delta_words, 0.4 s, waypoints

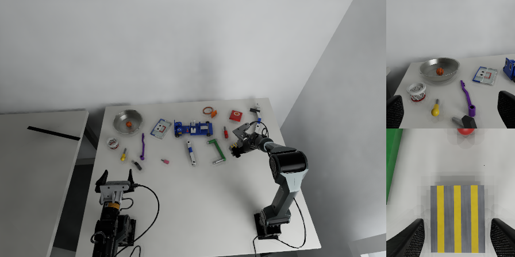R 231 999 551, -19 94 28, 83 0 56, 67. L -309 843 357, -6 15 99, 100 5 5, 94. Camera 1029, 0 82 57, 100 1 0

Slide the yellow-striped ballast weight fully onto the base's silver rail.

R down 1 tipaway 0 close 40
